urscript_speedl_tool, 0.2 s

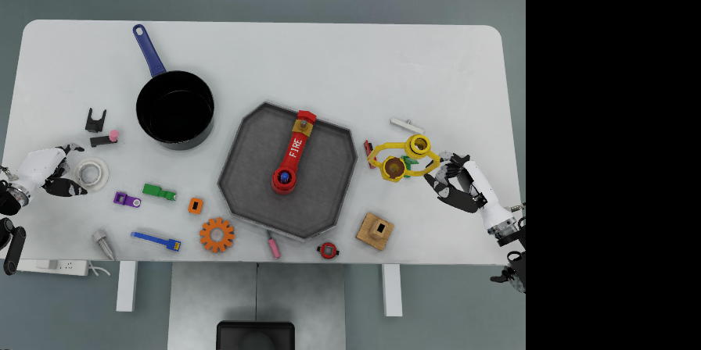R 309 850 220, -94 -26 24, 25 0 97, 10, tips -54 122 195, -56 170 188, -64 128 153, -84 130 144, -104 131 134. L -401 1002 261, 70 71 10, -14 0 99, 79, tips 38 102 194, 37 200 186, 56 131 159, 76 134 150, 96 137 141. Camera 993, 0 97 24, 100 0 0

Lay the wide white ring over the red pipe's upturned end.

speedl(in_tool([0.000, 0.000, 0.000, 0.00, 0.00, 0.00]), a=5) # right
rq_move(255) # right
set_thumb([0.000, 0.000, 0.000]) # right
set_index([0.000, 0.000, 0.000]) # right
set_middle([0.000, 0.000, 0.000]) # right
set_ring([0.000, 0.000, 0.000]) # right
set_little([0.000, 0.000, 0.000]) # right
speedl(in_tool([0.057, -0.004, 0.058, 0.00, 0.00, 0.00]), a=5) # left
rq_move(44) # left
set_thumb([0.000, 0.000, 0.000]) # left
set_index([0.000, 0.000, 0.000]) # left
set_middle([0.000, 0.000, 0.000]) # left
set_ring([0.000, 0.000, 0.000]) # left
set_little([0.000, 0.000, 0.000]) # left
